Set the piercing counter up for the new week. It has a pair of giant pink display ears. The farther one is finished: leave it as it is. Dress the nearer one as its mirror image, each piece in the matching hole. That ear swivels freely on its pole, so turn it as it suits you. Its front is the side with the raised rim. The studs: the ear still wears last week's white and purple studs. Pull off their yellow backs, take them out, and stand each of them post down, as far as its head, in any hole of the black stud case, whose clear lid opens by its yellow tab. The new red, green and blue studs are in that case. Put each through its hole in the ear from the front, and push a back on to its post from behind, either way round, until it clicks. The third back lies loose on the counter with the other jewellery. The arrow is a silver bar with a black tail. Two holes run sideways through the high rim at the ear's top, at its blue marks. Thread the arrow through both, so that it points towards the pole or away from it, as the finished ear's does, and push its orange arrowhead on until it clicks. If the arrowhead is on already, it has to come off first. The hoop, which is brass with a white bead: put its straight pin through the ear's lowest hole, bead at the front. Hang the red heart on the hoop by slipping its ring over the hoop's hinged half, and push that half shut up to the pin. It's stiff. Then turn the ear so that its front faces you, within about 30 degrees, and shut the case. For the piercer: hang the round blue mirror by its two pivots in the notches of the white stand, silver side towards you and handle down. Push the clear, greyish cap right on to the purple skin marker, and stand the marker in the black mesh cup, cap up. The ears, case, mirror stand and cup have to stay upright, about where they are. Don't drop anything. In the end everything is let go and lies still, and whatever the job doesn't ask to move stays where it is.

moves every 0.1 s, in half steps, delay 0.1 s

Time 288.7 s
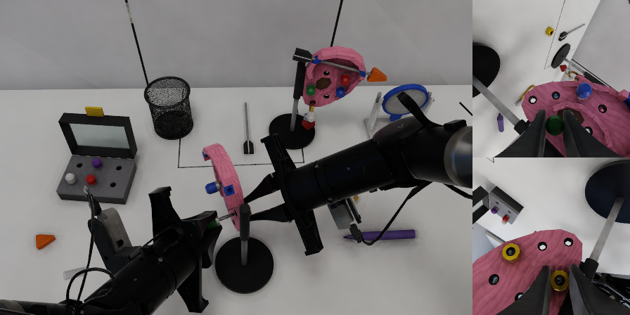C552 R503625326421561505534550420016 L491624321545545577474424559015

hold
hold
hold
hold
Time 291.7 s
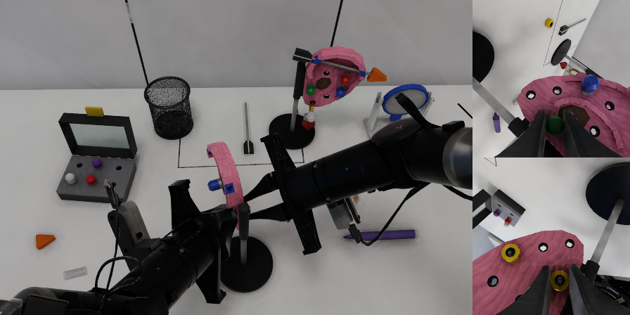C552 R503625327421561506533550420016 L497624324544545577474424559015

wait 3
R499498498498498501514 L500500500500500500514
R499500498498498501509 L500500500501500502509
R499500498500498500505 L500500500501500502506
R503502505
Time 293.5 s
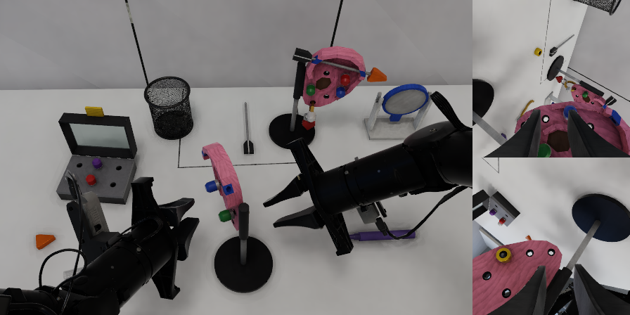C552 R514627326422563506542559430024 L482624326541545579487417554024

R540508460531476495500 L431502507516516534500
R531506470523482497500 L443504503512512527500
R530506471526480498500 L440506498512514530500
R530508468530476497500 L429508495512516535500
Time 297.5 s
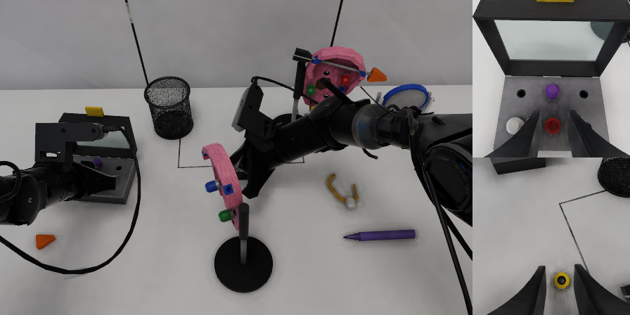C552 R496648363431571517526502597024 L434642357507572569600500491024

hold
hold
hold
R499512503 L500506500
R499522503 L498512501
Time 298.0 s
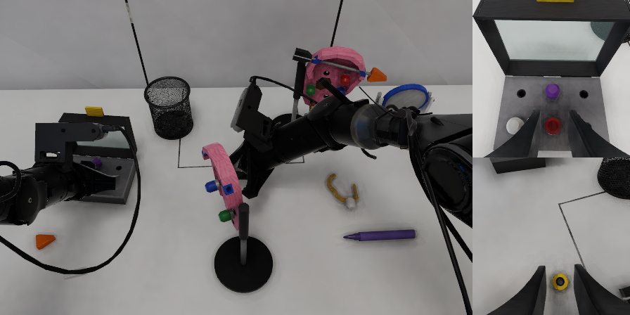C552 R496648363432571517525501597024 L434642357507572569600500491024

R499526503 L498516501
R497524504 L498518501
R497514504 L501514502
R497510504 L500516500
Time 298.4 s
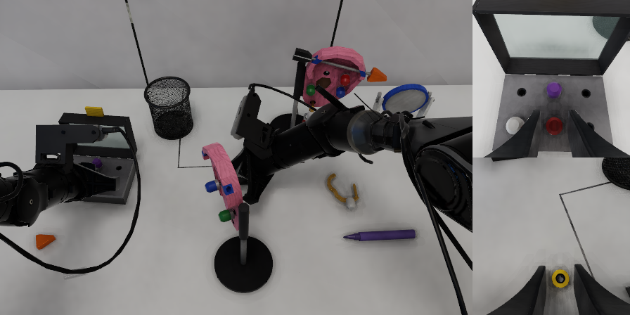C552 R496653363432572517524500597024 L434643357507572569600499491024

R497508504 L500520500
R497510504 L498524501
R497510504 L497524499
R497506504 L498518496
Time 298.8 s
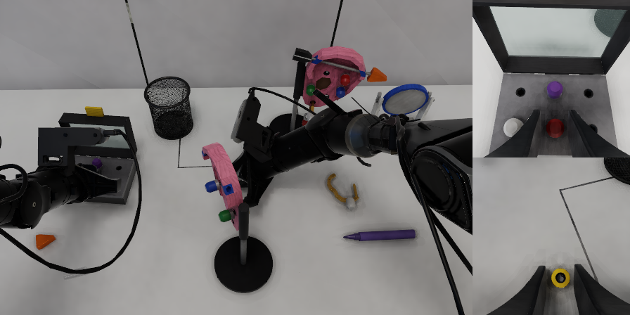C552 R496655363432572517524500597024 L433645357507572569600499491024

L500512496
L500508496
L500508496
L500508496
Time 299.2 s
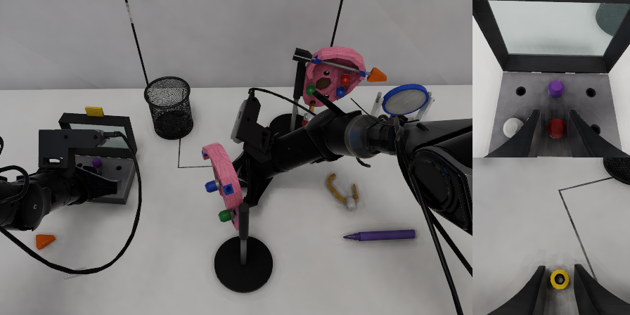C552 R496655363432571517524500597024 L433646357507572569600499491024

L500508496
L501508497
L501504497
hold
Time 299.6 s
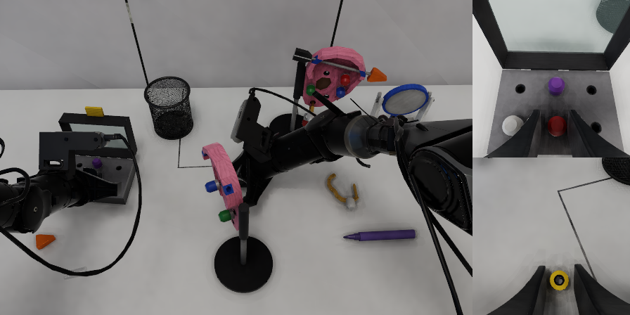C552 R496655364432571518525500597024 L433647357507572569600500491024

hold
hold
hold
R502500499500500500476 L501500502500498500477
R502500499500500500476 L501500502500498500477
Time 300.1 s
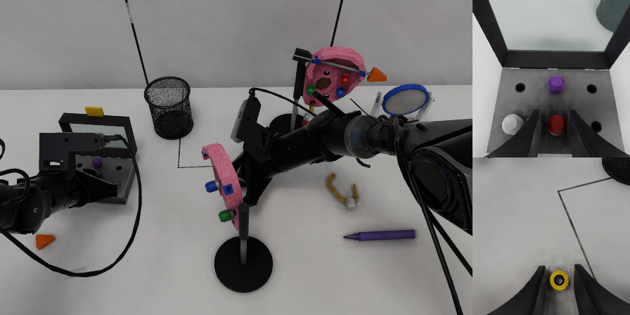C552 R496655364432571518525500597020 L433647357507572569600500491020

R502502499500500500485 L500500500500500500486
R502502499500500500485 L498500501500500500486
R501500497498500501485 L500500500500500500486
R501500497
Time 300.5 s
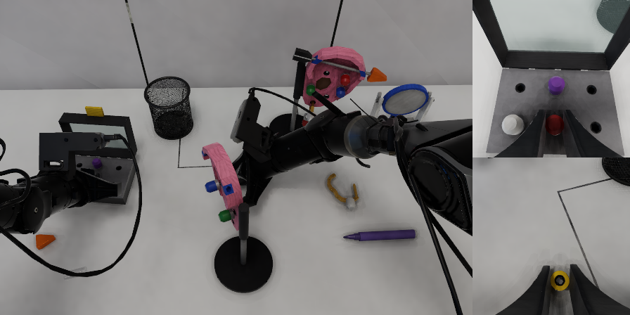C552 R496655364432571518525500597016 L433647357506572569600499492015

hold
R505472493494504501490 L500494500
R512442489489506501490 L502488499
R516428487489508501490 L502484499
R529428482482514505490 L502476499
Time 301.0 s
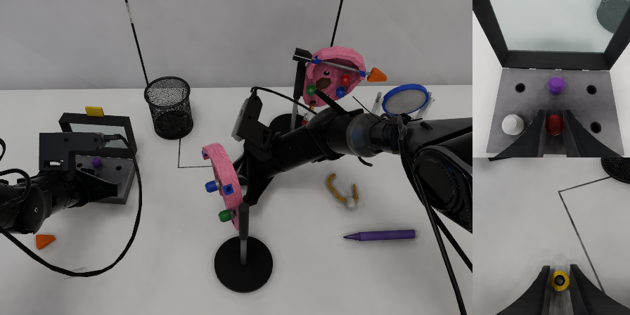C552 R497652362432572517527503596016 L433647357506572569600499491015

R544442476474522507490 L502470499
R556454470466528509490 L502458499
R559460466464530508490 L504446500
R557460463464530508490 L510442493497492490490
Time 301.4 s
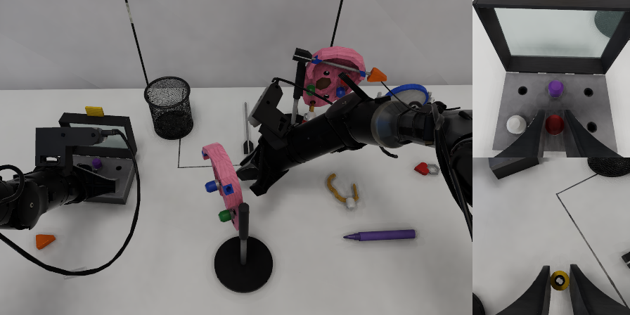C552 R503644359432572516540518590016 L433643356506572569600500492015

R554460460465528507490 L516438487493484479490
R552460457466528509490 L523454483492476468490
R551462455466530509490 L526470481492470464490
R550464453464530508490 L528482480491468462490
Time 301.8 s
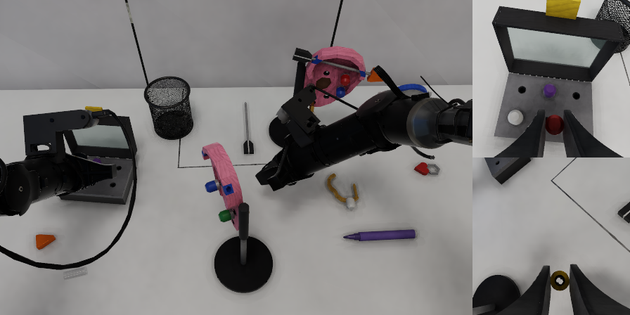C552 R512640352432572513554537576016 L435636354507573567599490500015

R547464452464530508490 L529486478488468461490
R545464449464530510490 L530488475487468459490
R544468447464530510490 L532488474487468459490
R543470445464528508490 L533488473487470459490
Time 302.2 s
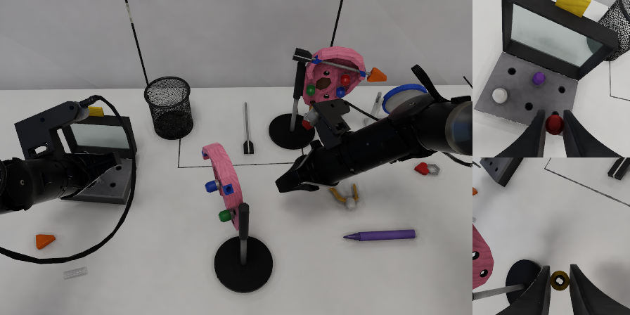C552 R520635345431572511564553555016 L439634351510575565594471519015

R541470444464530508490 L535488472487470459490
R537470442464530508490 L537488471485470458490
R536472440465528507490 L539488470485472458490
R534476436465528507490 L540488469485472458490
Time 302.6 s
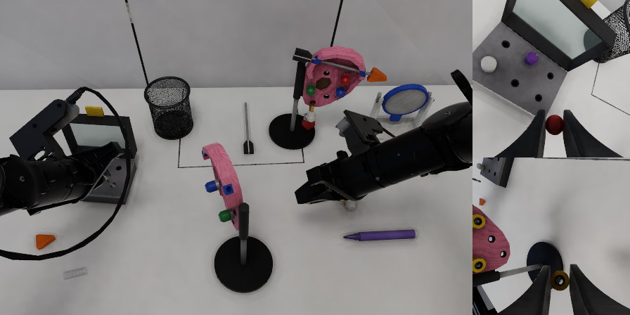C552 R526632336430571509570565530016 L444633348515577562581454537015

R532476437464528508490 L542486468485472458490
R528478438464528508490 L542486468485472458490
R524480439464528508490 L544484468483474459490
R519480447464528508490 L544484468483474459490
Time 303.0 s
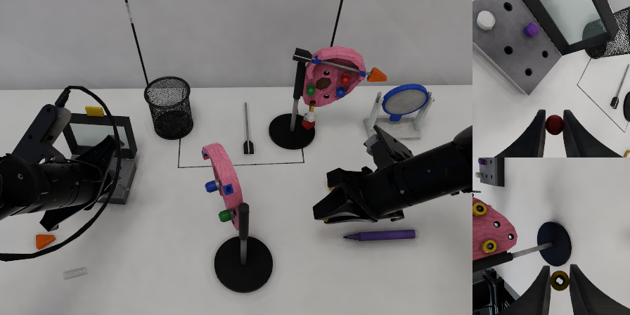C552 R531629326429570508570571504016 L450632344522578559562443553015

R514480454464530508490 L546482467482474458490
R508480464464530508490 L546482467482474458490
R504480473463528506490 L548480467480476458490
R496478488463528506490 L548480467480476458490
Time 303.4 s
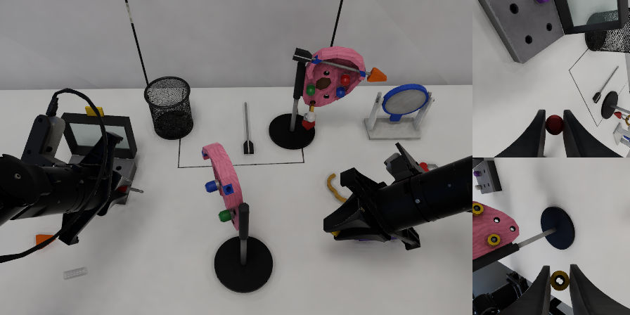C552 R533627319428569506566572477016 L456630340529578556540437566015

R490478498463528506490 L548478467480476458490
R478474518464528505490 L549476465480478458490
R469472535463528504490 L549474465479478457490
R456472549463526504490 L549474465477480458490
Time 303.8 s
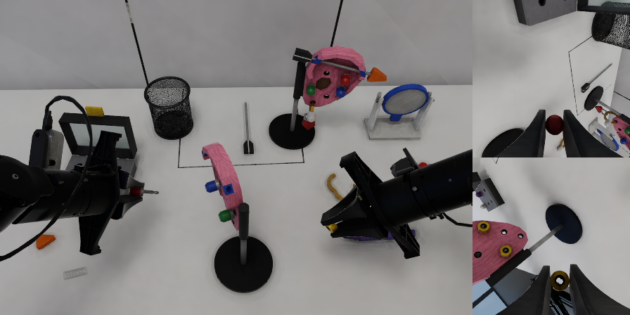C552 R531624321427568506557566451016 L462627336538576553516438577015

R450476554463526504490 L548472467478482459490
R461482541472518503490 L538478473484488470490
R455482540474516502490 L538476473484488470490
R447482542471518502490 L540474472483488468490
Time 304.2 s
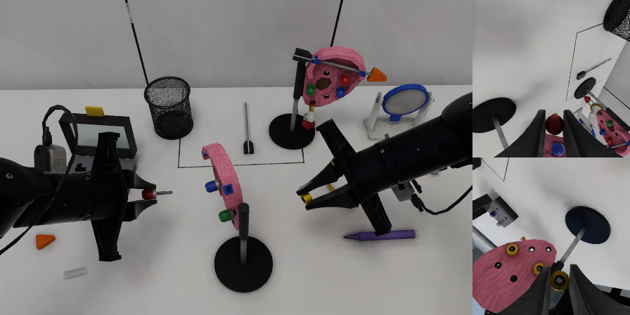C552 R524621330426567504547556432016 L468624332545573551496445583015

R453484534476516502490 L536476474485490472490
R447484533474516502490 L541474478481490469490
R444484532474516502490 L543472484481490469490
R449484532476516502490 L544472488484490470490
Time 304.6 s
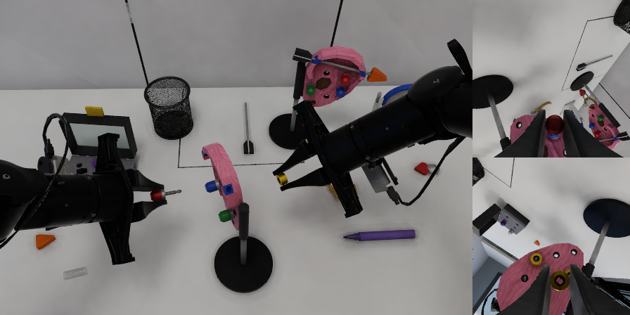C552 R515619336425567503538547420016 L472621330551571549483453587015

R452486516480512501490 L547472502490494476490
R460490506487506500490 L547476511492498481490
R464492501491504500490 L546480514492498486490
R471494502496504500490 L541486512493500488490
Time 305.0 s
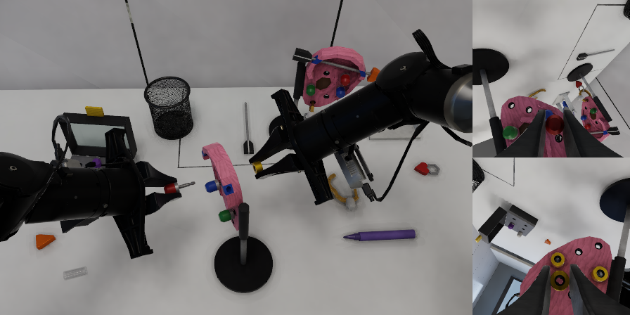C552 R507618339425566501532538413016 L478618331556568548473460588015

R477494503497504499490 L536488508494500489490
R482492505 L529490507496502493490
R482492505497502499490 L528490506496500493490
R482492505 L526490506496500493490
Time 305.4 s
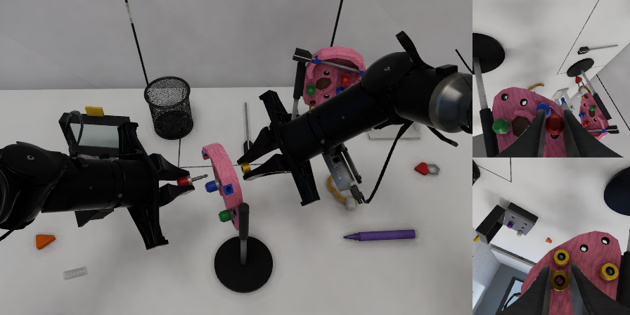C552 R503618339425566500531535412016 L482617333558567547471463588015

R484492504498502501490 L526492506496500493490
R486494503 L523492506497500495490
R491494505 L517492502
R496492505 L512492501
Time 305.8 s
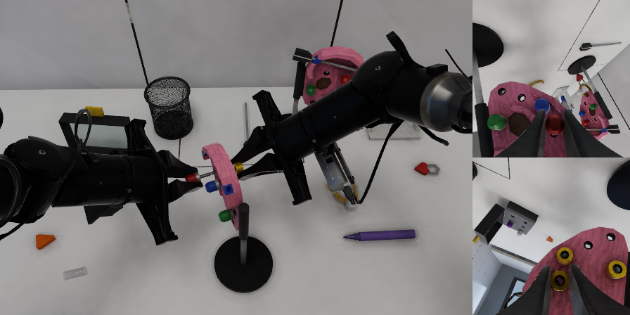C552 R501618339425566500530534411016 L485617334559566546470465589015

R498492505 L507492501
R498492505 L507494501
R498492505 L507494501
R498490505 L507494501
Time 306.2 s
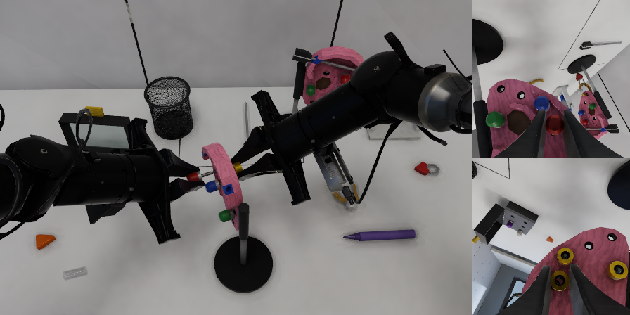C552 R501618339425566500530534411016 L485616334559566546469466589015

R499492503 L504496500
R499496503
hold
hold
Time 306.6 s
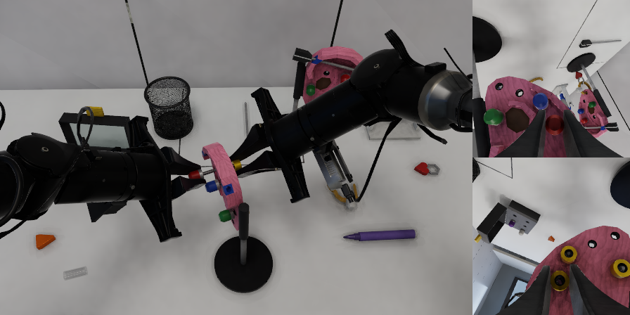C552 R500617340425566500529534411016 L486616334560566546469465589015

hold
hold
R494500497499496498490 L501500497500498500490
R488500495499494498490 L500500496500494500490
R485502492499490498490 L499500494500490500490
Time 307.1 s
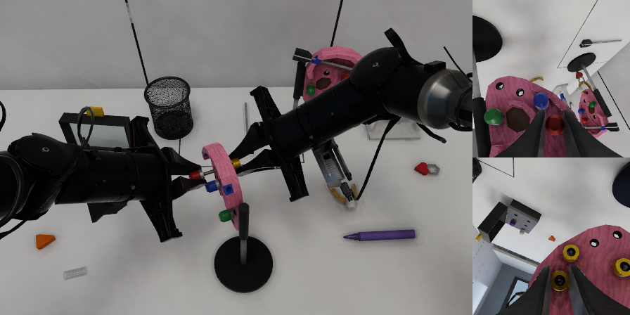C552 R500617340425566501530535411016 L486616334560566546469466589015

R484506488497488499490 L494502494500488500490
R489506488497488499490 L491500496500488500490
R494506489497492499490 L491498496501492502490
R498504492497494499490 L492498498
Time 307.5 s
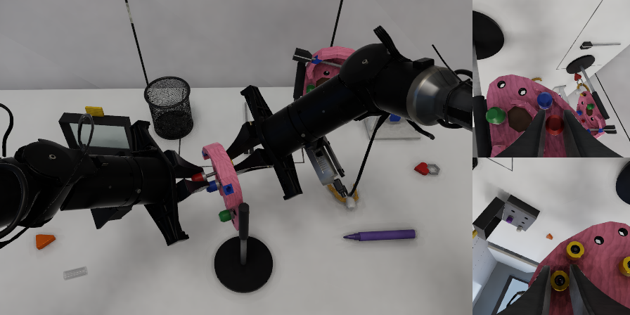C552 R497617340425566498533535412016 L487616334558566548465467588015

R501504493 L492498498
R501504493 L492498498
R501504493 L495498498
R502504495
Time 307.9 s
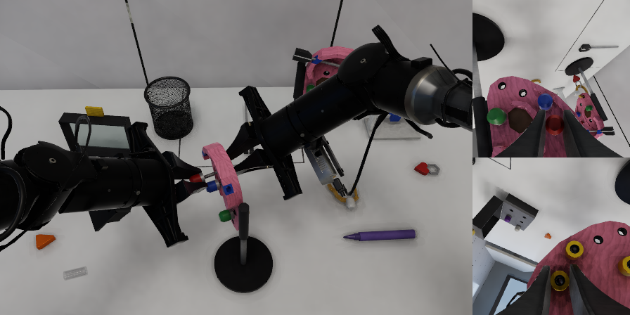C552 R497617339425566496535534413016 L486616333557566549464467587015

R500502496
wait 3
L501500502
L504498503
L507498505
L513498507
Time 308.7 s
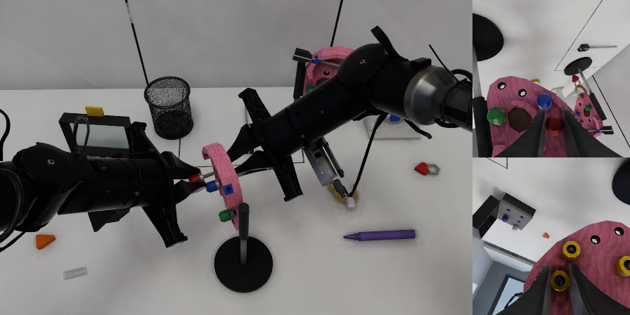C552 R497617339425566495535534413016 L486616333556566549463466587015

L517498511
L518500513
L515502510
L511502508
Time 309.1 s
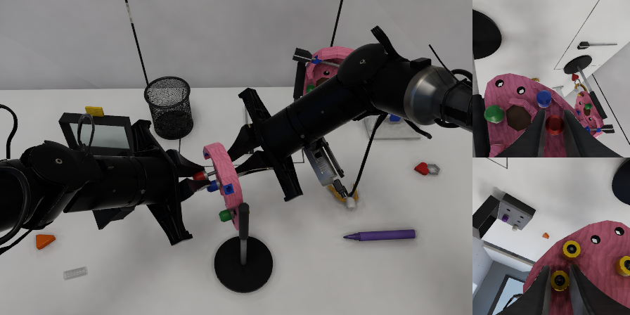C552 R497617339425566495535534413016 L488616334556566550464465586015

L507500505
L507502505
L506502506
L506500506
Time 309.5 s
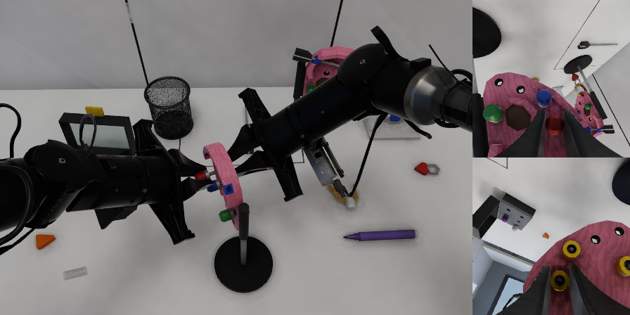C552 R497617339425566495535534413016 L488616334556566550463466586015

L504502503
hold
hold
hold
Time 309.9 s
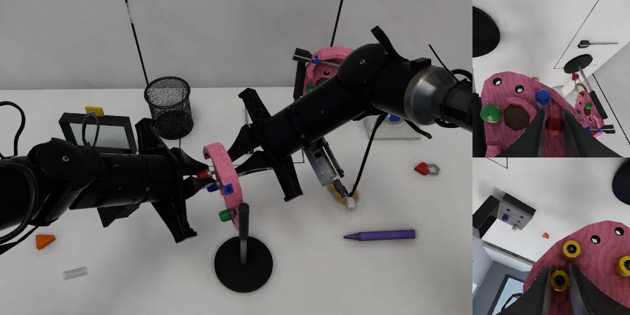C552 R497617339425566495535534413016 L489616335556566550463466587015

L505500502
L511500503
L514500506
L515500508
L512500505
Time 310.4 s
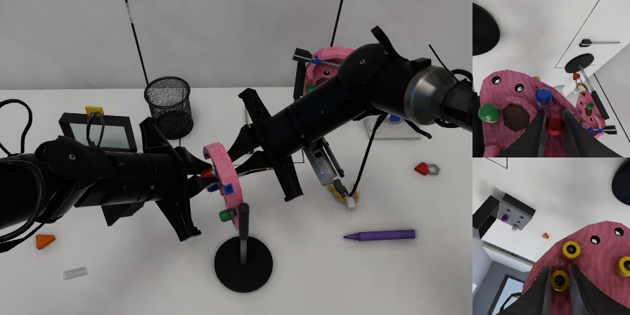C552 R497617339425566495536534413016 L490616335556566549464466587015

L505500504
hold
hold
R500500500500500500514 L501500502502500499514
R500500500500500500509 L501500502502500499509
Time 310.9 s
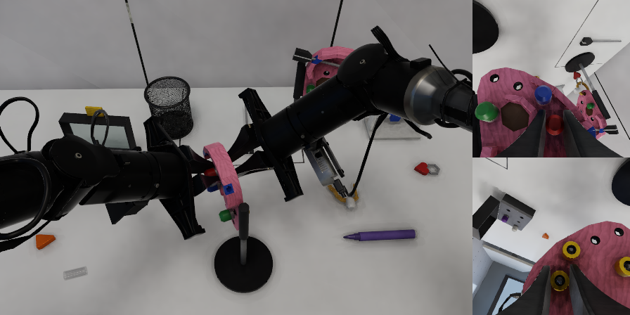C552 R497617339425566495536534413017 L491616336557566549464466587016

R500500500500500500506 L500500500502500499506
hold
hold
hold
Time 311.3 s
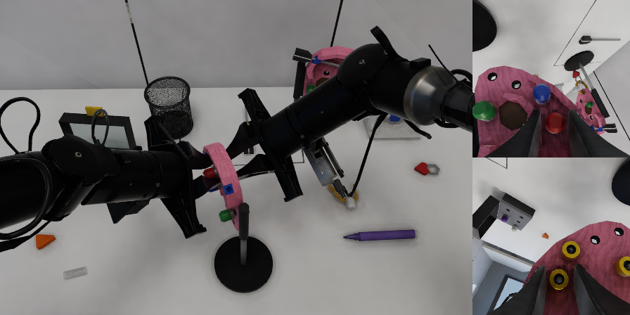C552 R497617339425566495536534413025 L492616336557565550463466587024

hold
hold
R528504510501504497500 L474508502500502504500
R558508519501506493500 L452512508503502510500
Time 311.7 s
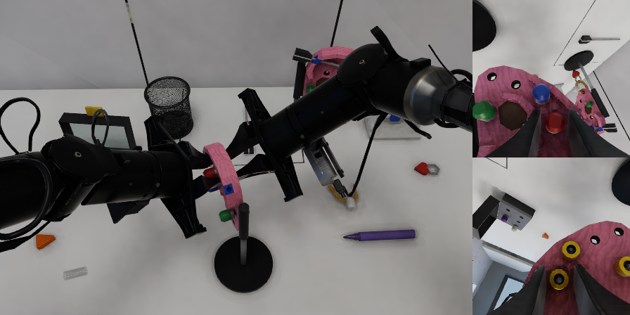C552 R497618339425566495536534413025 L491616336557565550464466587024

R577512525500506491500 L439514512504504512500
R586516525500510482500 L447514533507508517500
R586520517499512478500 L459516551510512522500
R584524512499514473500 L468520567509514525500
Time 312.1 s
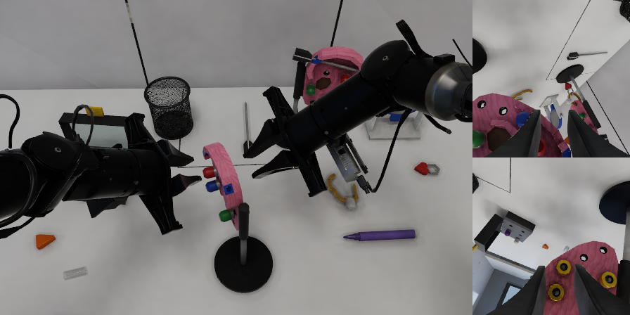C552 R508620342429571497534531411025 L483619340552568552467460586024

R589526514498516471500 L471524572510516527500
R591528517497518470500 L469524573508516528500
R590526520498518471500 L470522568507516526500
R591524522500520470500 L471516565507518526500
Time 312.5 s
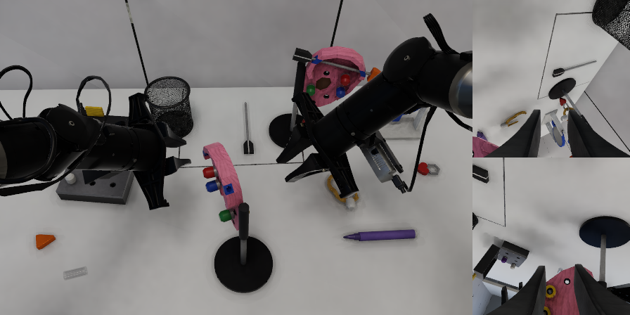C552 R521625343440580499533524409025 L478623352546572552481451585024

R592524524500520470500 L472512562507518526500
R589522523501520472500 L475510559506518524500
R590524524500518470505 L479502554506520524500
R593524525500518470505 L485494549504522525500
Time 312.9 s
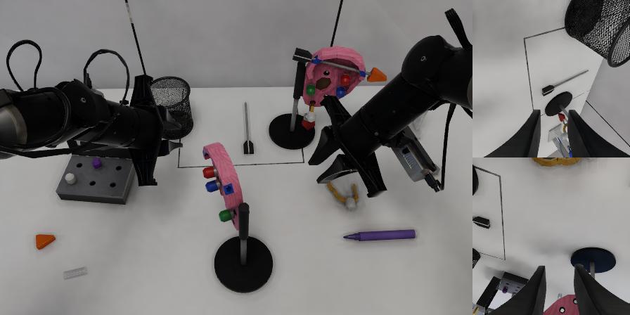C552 R534629345453588502528517406026 L474625363541576551497445584024

R590522524500518470500 L489490542503522523500
R590522529500518470500 L496480536505522522500
R592524532500518470500 L503474530505522522500
R589526532500518470500 L507470526505522522500
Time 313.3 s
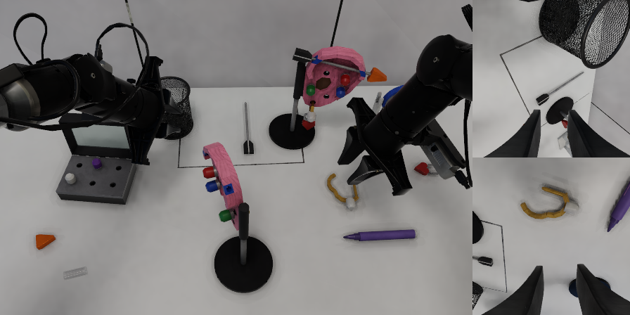C552 R548632347468595504523511403029 L474623370538578549515443581024

R590526533500518470500 L518462517505522522500
R591526535502518470500 L532454508505524522500
R589524534500518470500 L538452503506522520500
R590524536500518470500 L543450495507522521500
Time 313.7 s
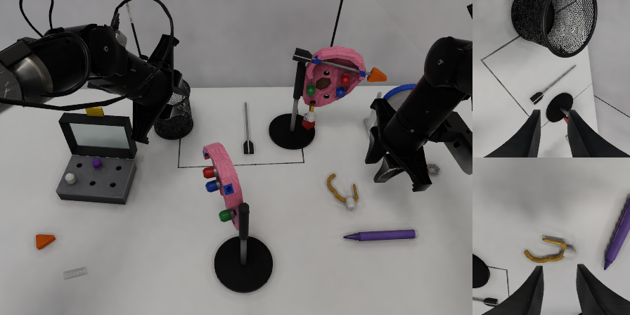C552 R561637351483599504517507402029 L478616374536580548532442575024

R591524540502518470500 L549450490509522520500
R588524537500518470500 L551452489509522520500
R586524538500518470506 L557456483509522520500
R585524536499518469506 L562460480510522522500
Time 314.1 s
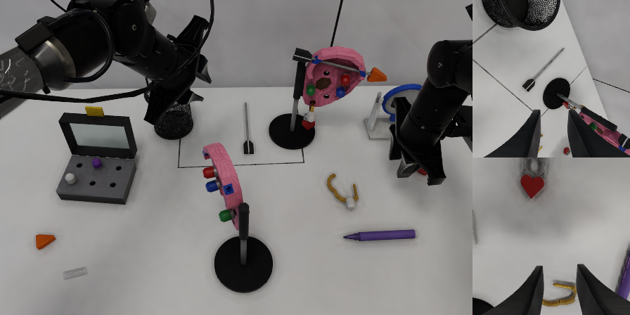C552 R574642357499600504509504401031 L487608373534581548548441566024

R579522533498516471500 L558466481510518522500
R574522533497518470500 L561474479512518523500
R573524536496518468500 L566482479512518523500
R564520531496518471500 L559488482511516521500
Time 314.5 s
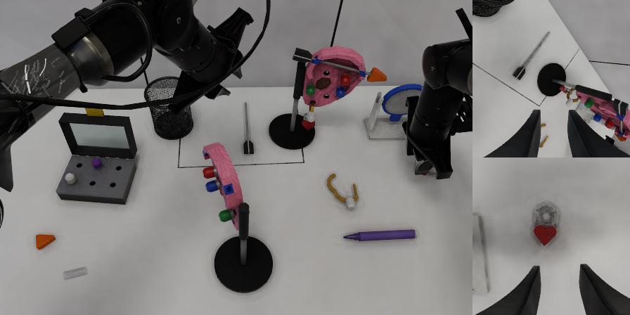C552 R584646362515599502502502400035 L499603370532581549562443554024

R544510519499512480500 L560498481512516523500
R527502508501508488500 L563506482515516524500
R516496505502504495500 L553510485514514522500
R512496505 L555518484515514524504
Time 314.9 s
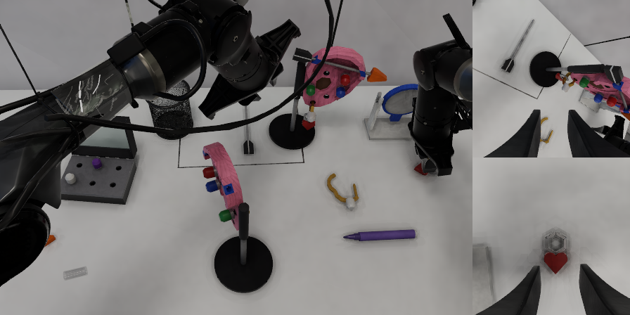C552 R589649365524597499496500400035 L511603366528581551575448541024

R512496505 L556526486515514524500
R511496503 L551526489514514522500
R510498502 L550534487515514524500
R507498501 L552538486515514524500
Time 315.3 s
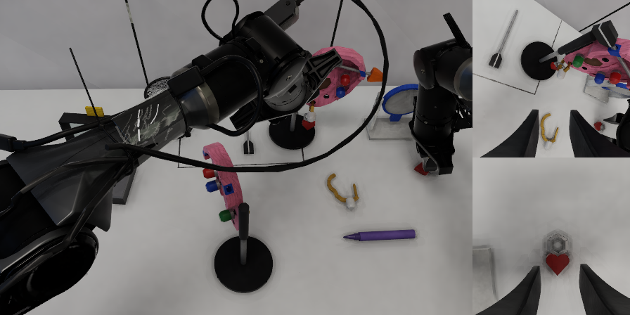C552 R590649365525597499496500400035 L522609363525580554584455529027

R505498502 L548538488517514523500
L546542484517514523500
L546546484517514523500
L545544487516514521500
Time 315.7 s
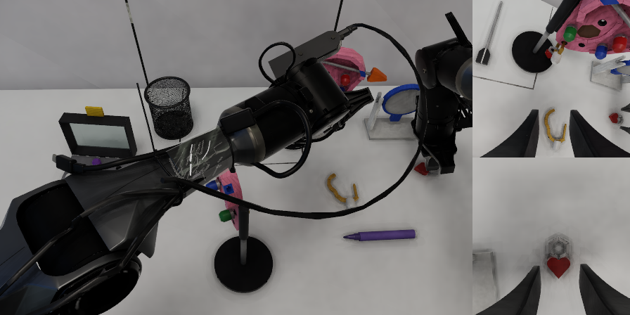C552 R591648366525597500495501400035 L531617359520579557592465517027

L547546486518516520500
L546548484518516520500
L543546484518516520500
L542548482518518520500
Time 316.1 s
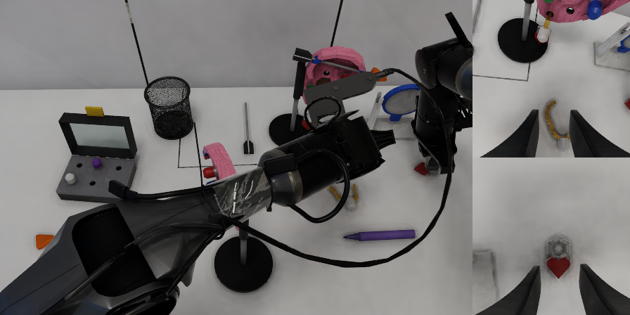C552 R591648366525597500495501400035 L539628355516578561597477505027

L542550480518518520500
L538546482517518518500
L527528490514512513500
L521520493512512510500
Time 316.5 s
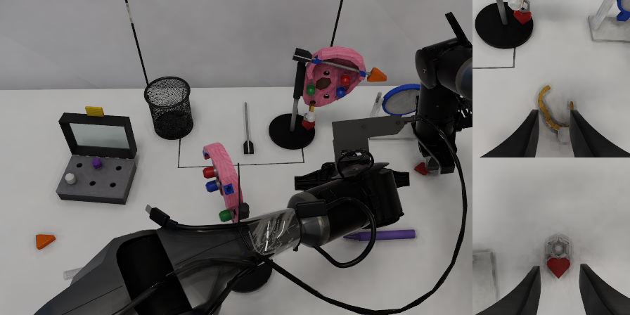C552 R591648366525597500495501400035 L545639350514576564599488493027

L519514497511510508500
L517514498511508508500
L516514496509508509500
L512510496508506507500
